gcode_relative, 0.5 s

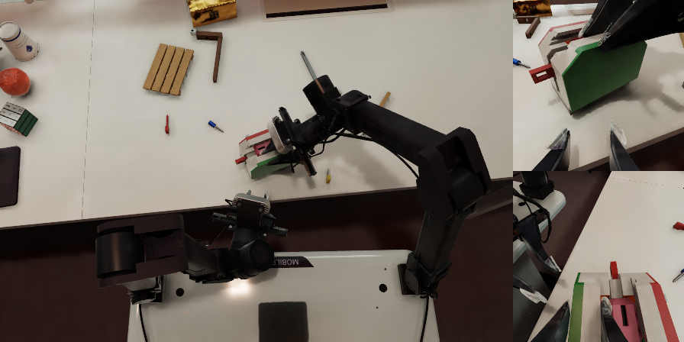R 275 21 101, -30 81 -50, 94 35 0, 24. L 192 52 48, 92 -24 -31, -25 -97 0, 34. Camera -36 55 902, 33 0 -95, -3 -100 -1

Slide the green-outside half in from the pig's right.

T1 G91 G1 X-2.6 Y-1.3 Z0.0 A0.0 B-0.2 C0.5 S0.0
T2 G91 G1 X0.0 Y0.0 Z0.0 A0.0 B0.0 C0.0 S35.4
